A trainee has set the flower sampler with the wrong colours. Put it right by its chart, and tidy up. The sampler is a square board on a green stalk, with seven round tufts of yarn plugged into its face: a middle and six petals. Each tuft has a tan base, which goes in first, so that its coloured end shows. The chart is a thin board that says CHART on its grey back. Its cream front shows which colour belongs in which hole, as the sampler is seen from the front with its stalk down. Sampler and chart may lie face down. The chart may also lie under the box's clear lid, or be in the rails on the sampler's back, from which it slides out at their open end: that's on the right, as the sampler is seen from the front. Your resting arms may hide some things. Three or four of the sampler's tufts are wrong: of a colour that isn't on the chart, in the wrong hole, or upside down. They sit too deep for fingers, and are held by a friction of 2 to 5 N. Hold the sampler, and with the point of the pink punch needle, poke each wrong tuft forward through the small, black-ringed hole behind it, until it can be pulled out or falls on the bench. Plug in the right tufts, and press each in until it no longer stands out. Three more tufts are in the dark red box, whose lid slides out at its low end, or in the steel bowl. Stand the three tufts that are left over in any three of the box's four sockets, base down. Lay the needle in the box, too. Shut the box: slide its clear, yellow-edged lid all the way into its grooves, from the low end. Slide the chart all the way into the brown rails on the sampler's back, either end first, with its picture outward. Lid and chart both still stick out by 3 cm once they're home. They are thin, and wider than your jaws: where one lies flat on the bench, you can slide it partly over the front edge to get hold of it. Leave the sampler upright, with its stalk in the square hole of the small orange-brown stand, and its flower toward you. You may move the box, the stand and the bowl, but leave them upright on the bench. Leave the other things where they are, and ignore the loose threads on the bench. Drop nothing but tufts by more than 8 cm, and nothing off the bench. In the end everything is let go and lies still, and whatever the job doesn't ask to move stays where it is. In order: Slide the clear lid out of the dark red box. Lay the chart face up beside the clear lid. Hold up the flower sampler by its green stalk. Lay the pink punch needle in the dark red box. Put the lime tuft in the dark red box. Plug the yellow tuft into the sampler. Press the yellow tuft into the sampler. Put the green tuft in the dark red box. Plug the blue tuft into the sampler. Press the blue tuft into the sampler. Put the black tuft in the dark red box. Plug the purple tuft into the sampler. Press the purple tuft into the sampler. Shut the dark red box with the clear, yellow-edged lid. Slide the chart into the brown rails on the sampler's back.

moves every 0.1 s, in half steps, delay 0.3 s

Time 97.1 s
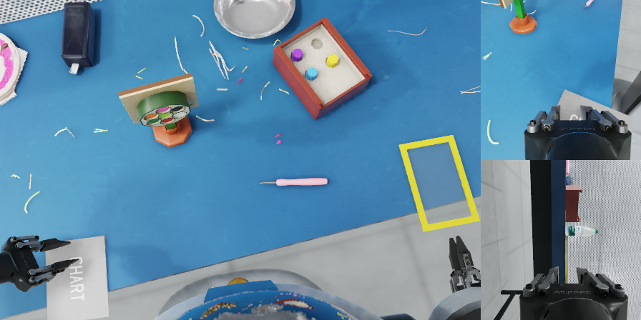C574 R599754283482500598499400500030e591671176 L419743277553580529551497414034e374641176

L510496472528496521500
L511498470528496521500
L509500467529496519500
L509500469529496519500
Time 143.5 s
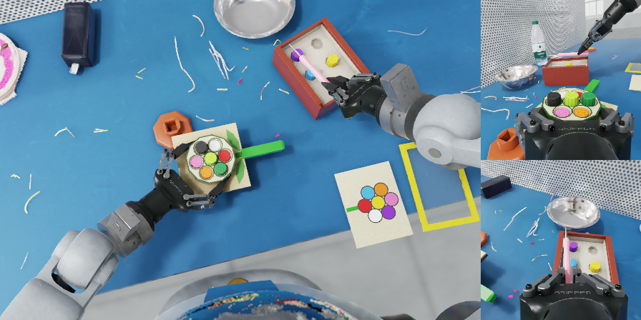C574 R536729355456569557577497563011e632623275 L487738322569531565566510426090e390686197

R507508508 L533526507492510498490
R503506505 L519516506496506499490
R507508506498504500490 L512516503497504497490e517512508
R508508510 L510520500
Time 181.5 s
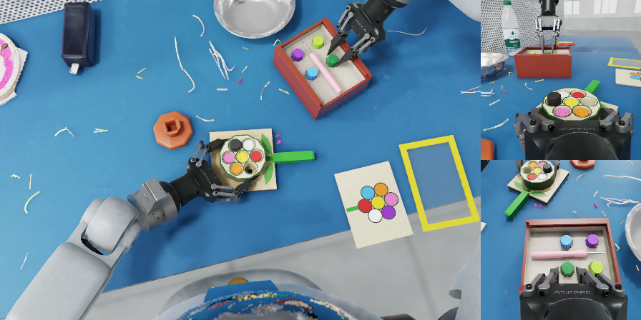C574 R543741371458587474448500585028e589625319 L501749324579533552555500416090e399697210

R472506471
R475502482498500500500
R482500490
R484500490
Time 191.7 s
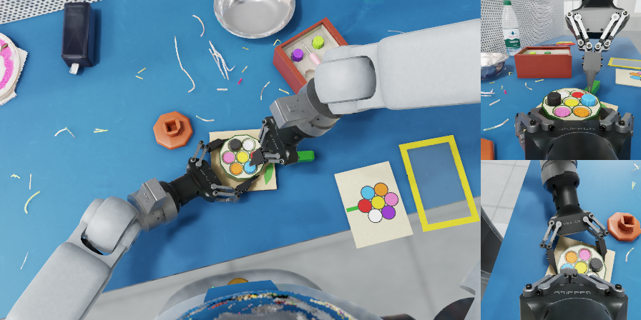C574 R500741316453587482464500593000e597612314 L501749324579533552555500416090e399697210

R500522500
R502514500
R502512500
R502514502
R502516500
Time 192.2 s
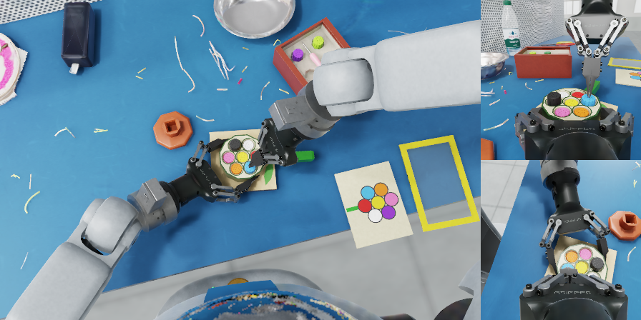C574 R500743316453586482464500593000e596614314 L501749324579533552555500416090e399697210

R502516500
R502516500
R502514500
R504512501
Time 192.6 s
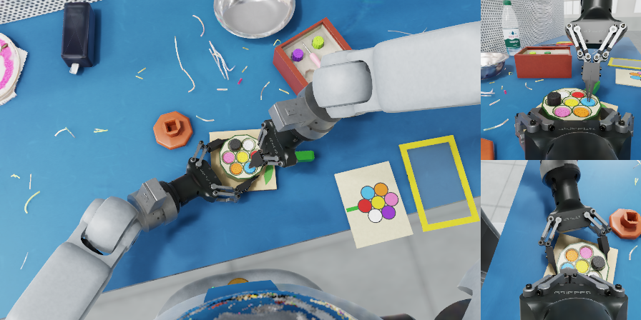C574 R500745316453586482464500593000e596615315 L501749324579533552555500416090e399697210

R506512499
R508512500
R508512500
R508512500
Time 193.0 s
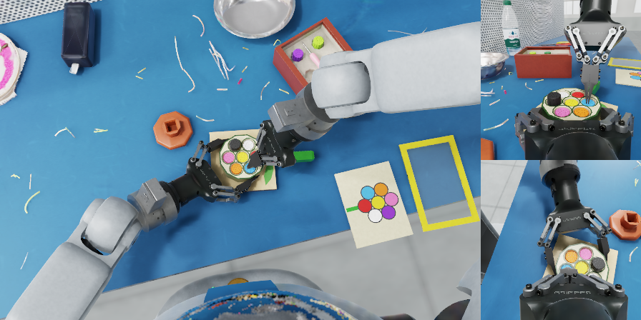C574 R499745316452586482463500593000e595615315 L501749324579533552555500416090e399697210

R508512500
R508512500
R508512500
R508512500
R508512500
R508512500
R508512500
R508512500
R508486500
R508460500
R493440515500500500531
R479436528502500500531
R478468536502500500524
R481498533502500500507
R486512528
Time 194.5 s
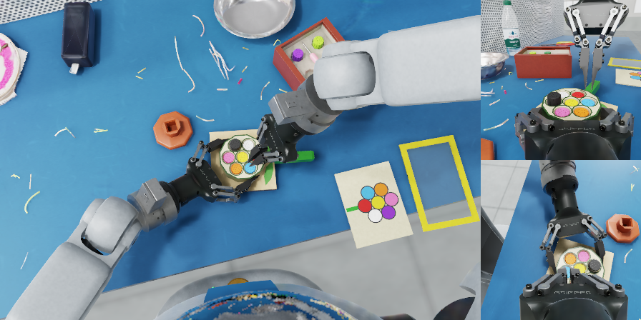C574 R499737317454587481464501593016e597611314 L501749324579533552555500416090e399697210

R487510520
R490508516
R491508512
R492506510
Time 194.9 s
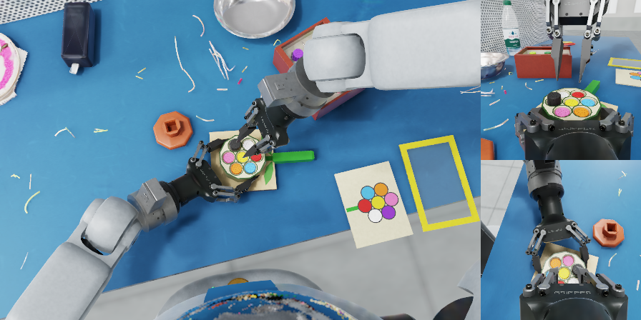C574 R496736323453587482464500593030e594610315 L501749324579533552555500416090e399697210

R494506509
R494506509
R494506509
R494504507
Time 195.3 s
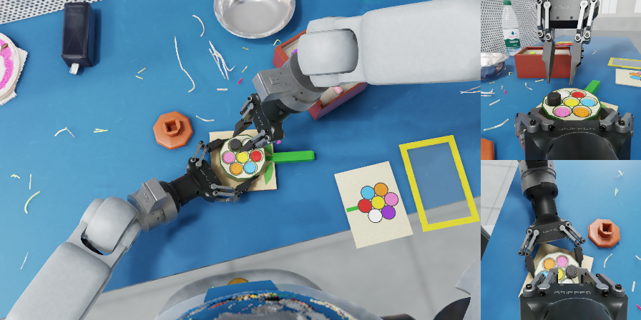C574 R494737326453587482464499593030e591611317 L501749324579533552555500416090e399697210

R497502503
hold
hold
hold
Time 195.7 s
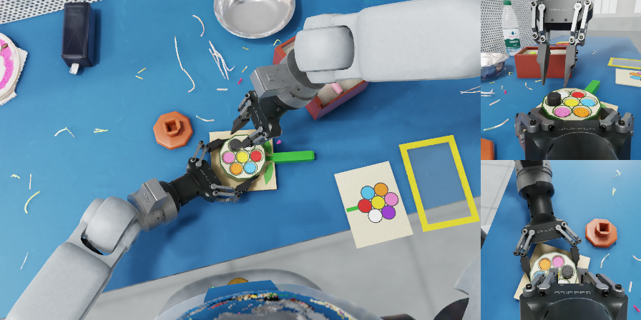C574 R493737327454587482464499593030e590612317 L501749324579533552555500416090e399697210

R500514500
R500528500
R502534500
R502534500
R502520502
R502508500
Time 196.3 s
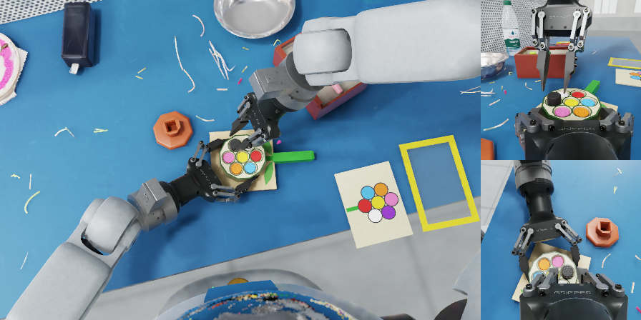C574 R493741327453587482464500593030e589613318 L501749324579533552555500416090e399697210

R502502502500500500470
R502502502500500500470
R502502500500500498480
R502502500500500498480
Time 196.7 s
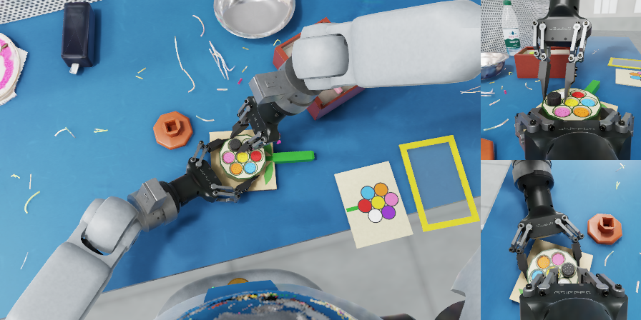C574 R493744327453587482464500593026e588616319 L501749324579533552555500416090e399697210

R502484500500500500480
R502466500
R517442514
R528428529
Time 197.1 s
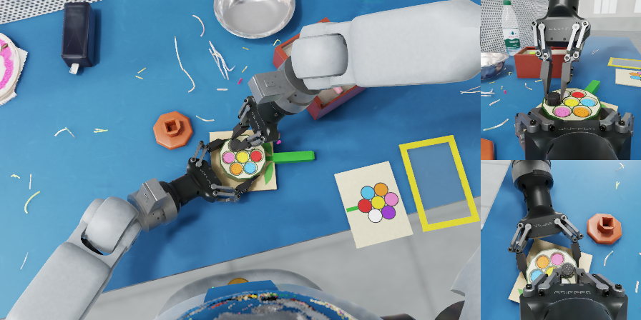C574 R493744327453587482464500593021e588615318 L501749324579533552555500416090e399697210

R539442547502500500490
R546462549
R553476555
R536482541502500500490
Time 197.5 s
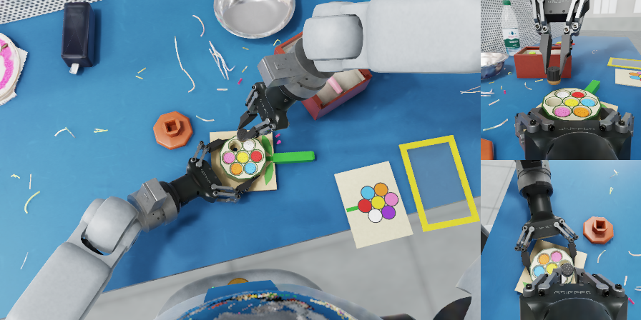C574 R497733330454587481463501593021e593609316 L501749324579533551554500416090e399697210

R534482540
R543476544
R553474559
R536482543502500498490
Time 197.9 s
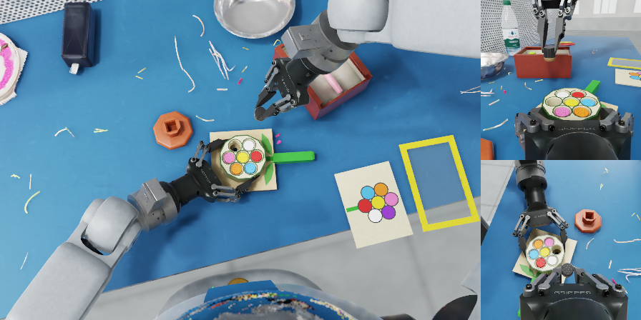C574 R505728338454586481462500593021e596606313 L501749324579533551554500416090e399697210

R538486541
R545484547
R554482559
R538488543
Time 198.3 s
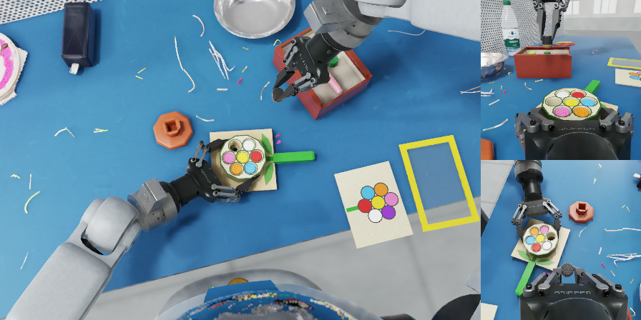C574 R514725346454587480462501592021e599605311 L501749324579533551554500416090e399697210

R536506541502500500490
R544520542
R551528548
R532518532
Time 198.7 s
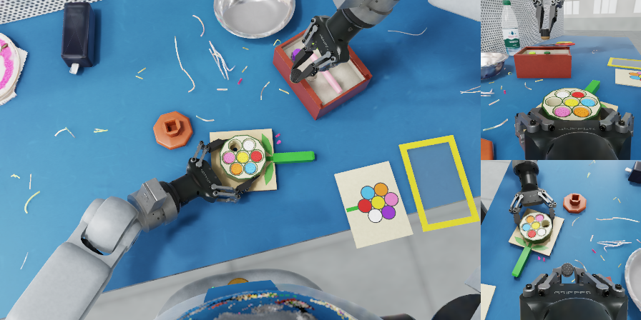C574 R522722355454587480461500592021e599605311 L501749324579533551554500416090e399697210

R517526518
R508534510
R508536508
R508528508
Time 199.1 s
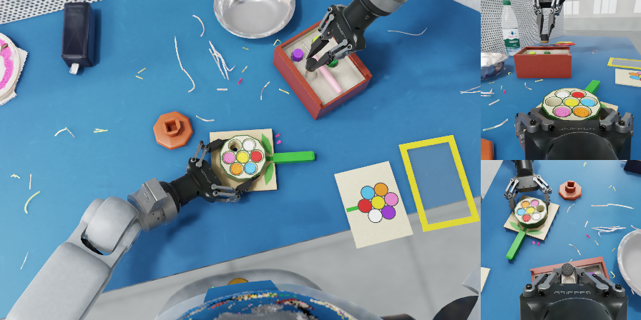C574 R529727362454587481461500592021e598609312 L501749324579533551554500416090e399697210

R507522508
R505518505
R503514505
R503512505
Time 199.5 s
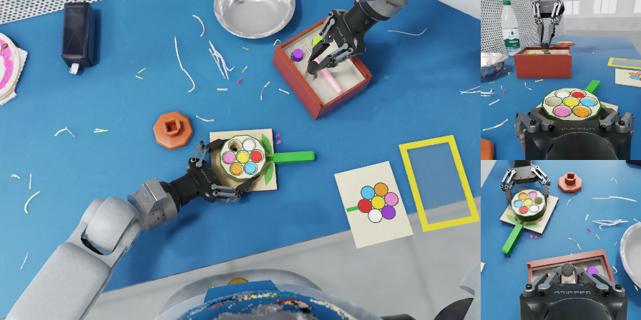C574 R531733363454587480461500592021e597613314 L501749324579533551554500416090e399697210

R503512505
R503512505500498500490
R503512505
R502508502
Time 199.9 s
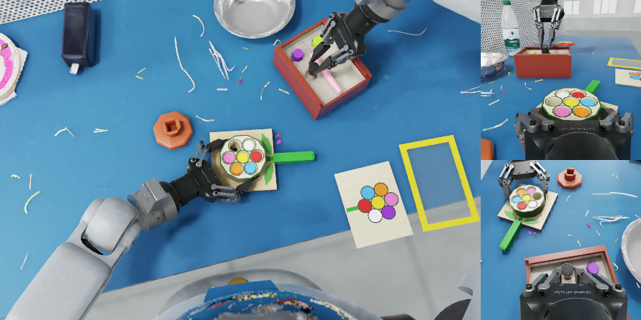C574 R532736364454587480461500592021e596615315 L501749324579533551554500416090e399697210

hold
hold
hold
hold
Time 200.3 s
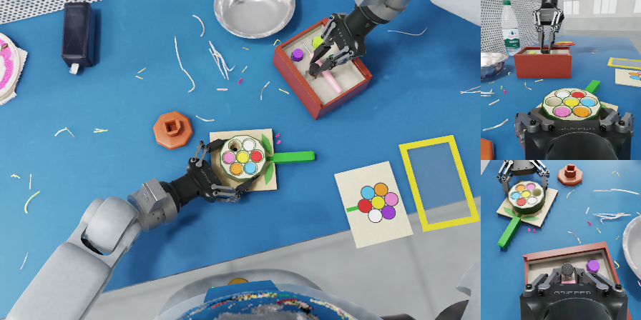C574 R532737364454587480461500592021e595617315 L501749324579533551554500416090e399697210

R498506500
R496512499
R496508499
hold
R500512502
R500524502
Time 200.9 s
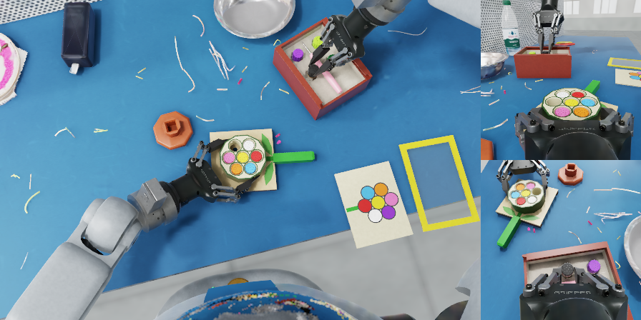C574 R532739364454587480460500592021e595618316 L501749324579533551554500416090e399697210

R500518500
R500506500
R500500502502500500514
R500498500502500500507
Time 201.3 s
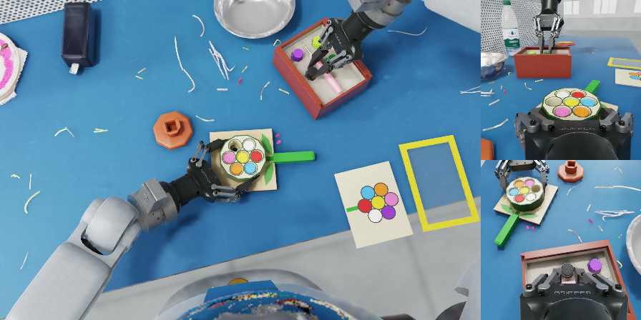C574 R532742364454587480460500592021e594619316 L501749324579533551554500416090e399697210

R500498500500500500505
hold
R500468502
R498438500500502500500
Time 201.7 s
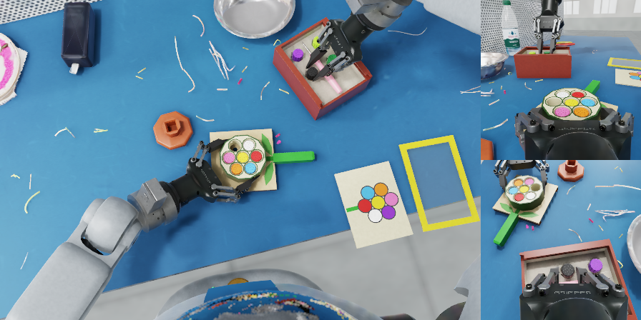C574 R532742364454587480460500592028e594619316 L501749324579533551554500416090e399697210

R491432514502516500500
R485446521500526500500
R481478520500530502500
R482504525502534502500
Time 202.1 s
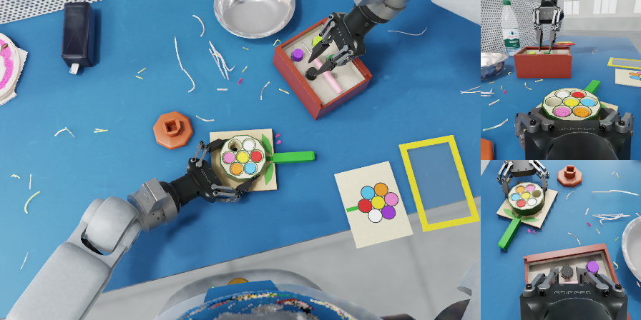C574 R532735365454587482463500593028e596615315 L501749324579533551554500416090e399697210

R486518517500532500500
R487518512498526500500
R488514510498520500500
R495508505500512500500
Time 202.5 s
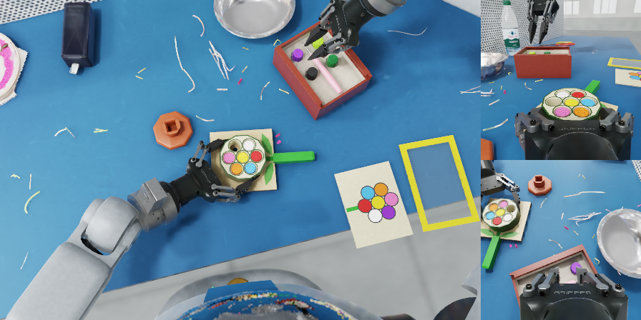C574 R529731371451587494486499599028e599612312 L501749324579533551555500416090e399697210

R495506503500510502500
R495508505500512502500
R495510505500512500500
R493510505498512500500
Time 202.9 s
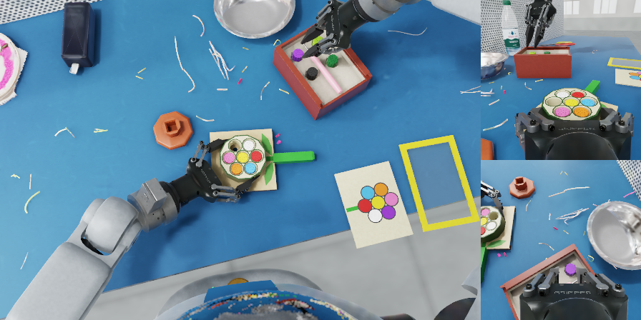C574 R527733373451587500498499600028e600613312 L501749324579533551555500416090e399697210

R493508505498510500500
R493508505500510500500
R493504503500506500500
R497504495
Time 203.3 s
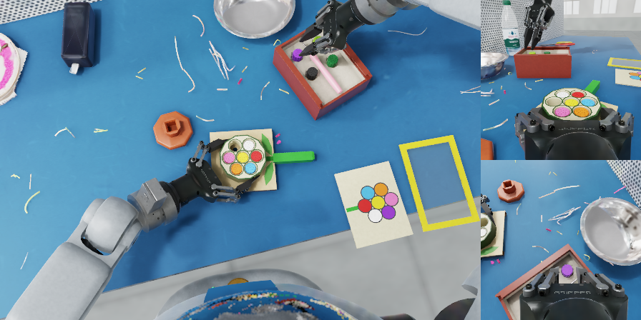C574 R526735375451587504508500600028e601614312 L501749324579533551554500416090e399697210

hold
hold
R501514496
R501528494
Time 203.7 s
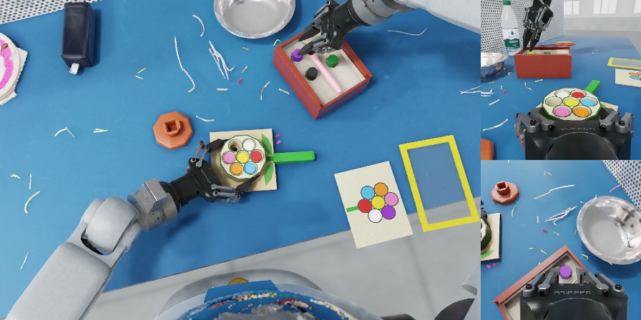C574 R525736376451587506511499599028e600615312 L501749324579533551554500416090e399697210

R501534496
R500534498
R502522500
R502508498
R502500502502500500472
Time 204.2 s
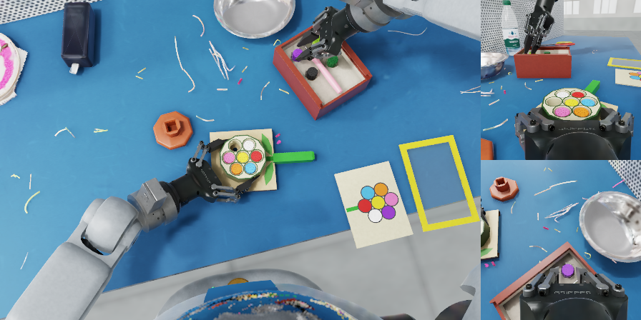C574 R525740375451587506511500599028e600617313 L501749324579533551554500416090e399697210

R502500500500500500472
R500500498500500500480
R500500500500500500480
R500484500500500500480
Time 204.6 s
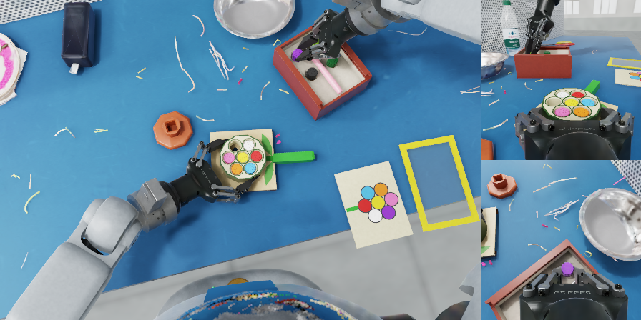C574 R525742375451587506511500599021e599618313 L501749324579533551554500416090e399697210

R500468500
R498440498
R495422493
R483406482
R472400467
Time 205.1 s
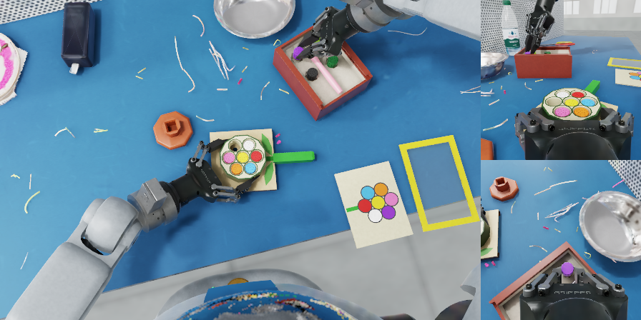C574 R525738374451587506512500599021e601616312 L501749324579533551554500416090e399697210

R460438450
R454476441
R457498433
R458508440
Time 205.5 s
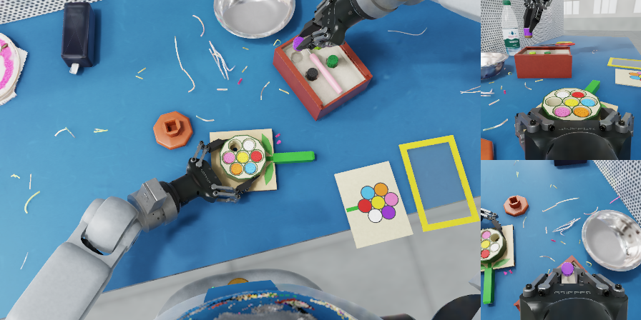C574 R522721370451587507512499599021e605607307 L501749324579533551554500416090e399697210

R458518441
R459526438
R459530436
R459532438
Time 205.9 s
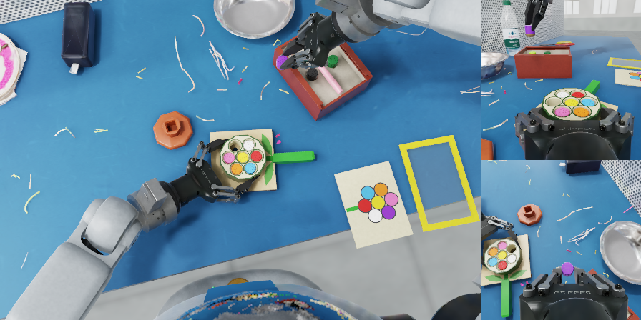C574 R514721359451587507512499599021e607605305 L501749324579533551554500416090e399697210

R459532438
R459534438
R460534438
R464532443
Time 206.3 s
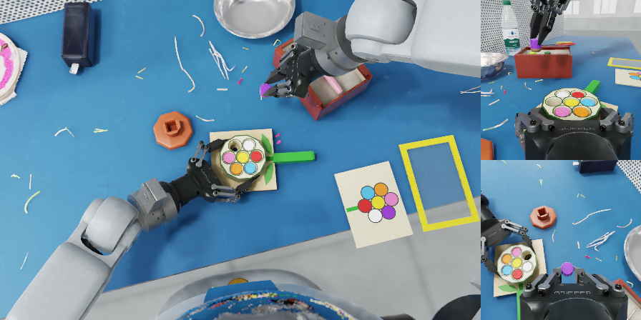C574 R507727348451587507512499599021e606608307 L501749324579533551554500416090e399697210

R474520461
R478516469
R480514471e483502513
R481516467e480500514
